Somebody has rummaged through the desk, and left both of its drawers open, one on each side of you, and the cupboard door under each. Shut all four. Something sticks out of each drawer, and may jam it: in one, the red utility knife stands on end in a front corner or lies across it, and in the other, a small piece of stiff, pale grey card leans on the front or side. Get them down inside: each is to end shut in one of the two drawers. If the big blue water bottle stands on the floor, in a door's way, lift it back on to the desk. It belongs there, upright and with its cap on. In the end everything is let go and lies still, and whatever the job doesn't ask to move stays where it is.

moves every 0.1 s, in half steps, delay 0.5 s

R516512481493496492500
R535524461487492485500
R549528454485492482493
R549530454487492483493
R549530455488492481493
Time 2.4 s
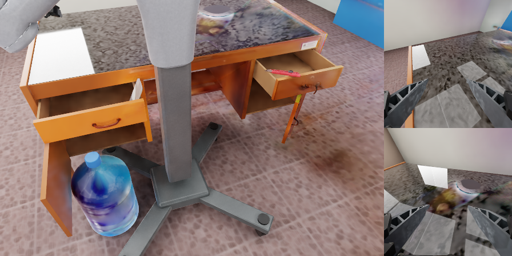C544 R554605578449558564579502561082e602525472 L361606520507559580600500491083e394562401

R547530453486492480500
R547528453485492482494
R547528453485492482500
R547528453486492480494
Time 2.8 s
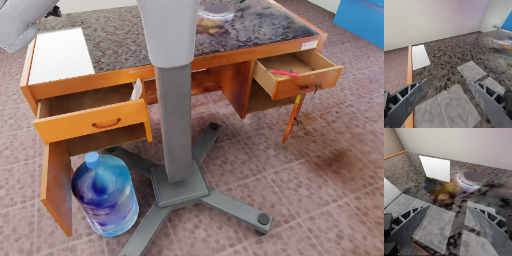C544 R561610569452569554574499567076e601523470 L361606520507559580600500491083e394562401

R547528453485492482500
R547530453485492482495
R547530453485492482500
R543530452485492482495
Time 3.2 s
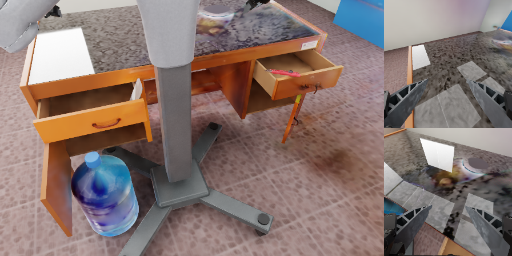C544 R570616559458580544569496572069e601520468 L361606520507559580600500491083e394562401

R545532453485494482500
R543534454487494485500
R543536454487492485500
R541536454487492485495
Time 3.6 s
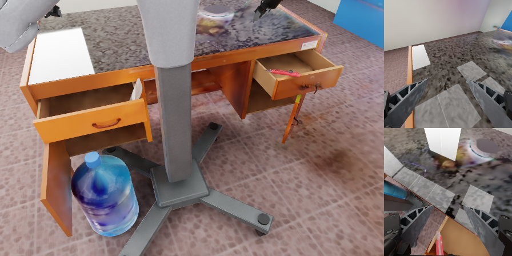C544 R579623549467589532563496577063e600517468 L361606520507559580600500491083e394562401

R539536453487492485495
R539538455487492485500
R539540455487492485500
R539542455488492487500
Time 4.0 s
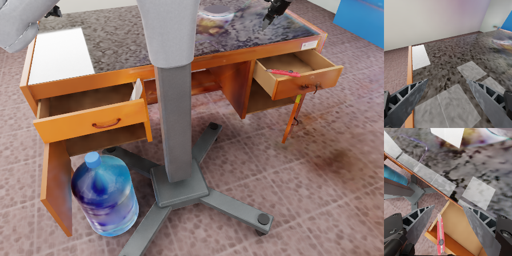C544 R588629540477595522558495581060e600516469 L361606520507559580600500491083e394562401

R539542455488494487500
R522526474493496492500
R517522479493496494500
R524526477493496492500
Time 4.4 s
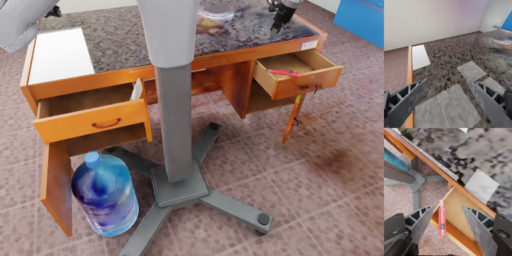C544 R596637531486598513553497585055e600515471 L361606520507559580600500491083e394562401

R522528474493496492500
R512516484497496495500
R509514488497498497500
R511514488497498497500
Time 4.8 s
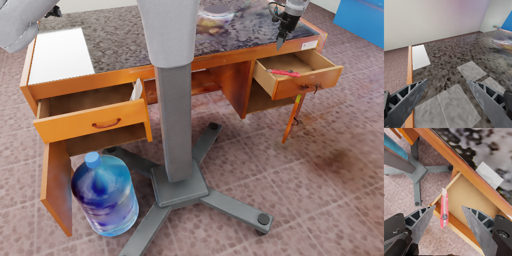C544 R602643524492600506550498587055e601516475 L361606520507559580600500491083e394562401

R511514488
R508512490498498498500
R508510492497498495500
R508508493
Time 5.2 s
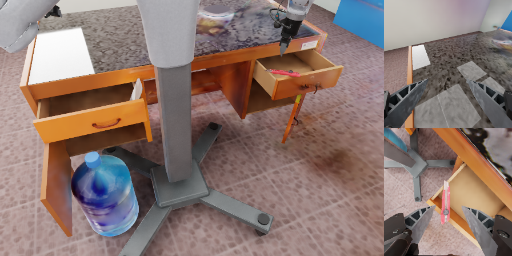C544 R605647520496600503548499588055e601517477 L361606520507559580600500491083e394562401

R506508493
R506508493498498498500
R505508495
R505506497
